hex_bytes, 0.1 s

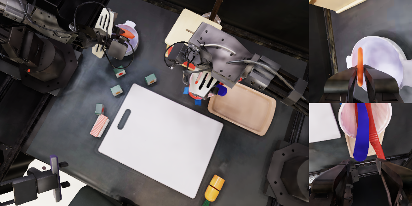R 178 535 182, 41 91 -9, 47 -12 88, 43. L -115 638 404, 52 73 44, -40 66 -64, 5. Camera 717, 0 97 23, 100 0 0

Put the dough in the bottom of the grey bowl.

7FC80380280080080028C8008008007FA8037FEF18
